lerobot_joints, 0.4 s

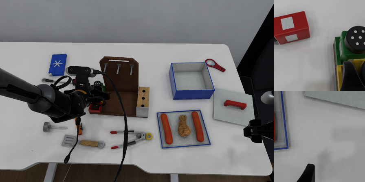R joints -21 69 -22 17 30 -33, 204 -352 155, 33 0 -94, -1 -100 0, 87. L joints -33 116 -40 -46 -32 22, 378 153 87, 71 -4 -71, -6 -100 0, 32. Camera 9 -10 634, 56 1 -83, 2 -100 0
{"right_j1.pos": -20.9, "right_j2.pos": 68.6, "right_j3.pos": -22.2, "right_j4.pos": 17.0, "right_j5.pos": 29.8, "right_j6.pos": -33.5, "right_grip.pos": 87, "left_j1.pos": -33.0, "left_j2.pos": 115.8, "left_j3.pos": -40.2, "left_j4.pos": -46.3, "left_j5.pos": -31.6, "left_j6.pos": 21.7, "left_grip.pos": 32}

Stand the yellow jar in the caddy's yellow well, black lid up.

{"right_j1.pos": -20.9, "right_j2.pos": 68.6, "right_j3.pos": -22.2, "right_j4.pos": 17.0, "right_j5.pos": 29.8, "right_j6.pos": -33.5, "right_grip.pos": 88, "left_j1.pos": -32.7, "left_j2.pos": 117.0, "left_j3.pos": -40.8, "left_j4.pos": -45.0, "left_j5.pos": -32.1, "left_j6.pos": 20.4, "left_grip.pos": 0}
